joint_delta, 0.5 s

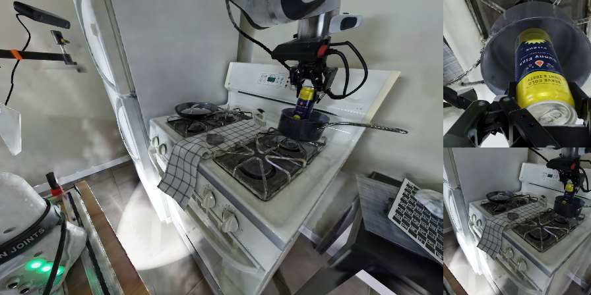R joints -12 29 -16 -77 10 125 -6, 718 -323 185, 32 -13 -94, 40 91 0, 59. Camera 136 -408 282, 67 52 -53, 63 -78 4

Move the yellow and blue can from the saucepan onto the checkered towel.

R571443501519448425592460
